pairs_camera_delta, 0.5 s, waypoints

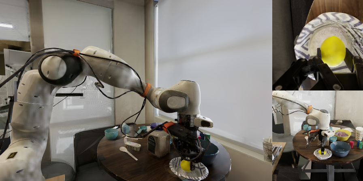R 215 307 549, 0 100 3, -44 -2 90, 46. Camera 390, 0 -100 -6

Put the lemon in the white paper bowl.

position x=+5 y=+17 z=+7 rotation rx=+2.2 ry=+1.1 rz=+0.2 grip=-40
